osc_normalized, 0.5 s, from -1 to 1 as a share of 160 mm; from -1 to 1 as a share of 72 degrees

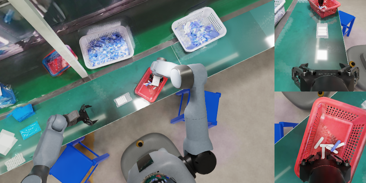R 462 -351 14, 0 -1 -100, 75 67 0, 16. L 499 123 50, -5 -57 -82, -100 9 0, 103. Camera 229 -44 1303, 19 -12 -98, -55 -84 0

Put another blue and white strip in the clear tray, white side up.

[0.000, -0.001, 0.000, 0.000, -0.002, -0.002, 0.96, 0.000, 0.000, 0.000, 0.000, 0.000, 0.000, -1.00]
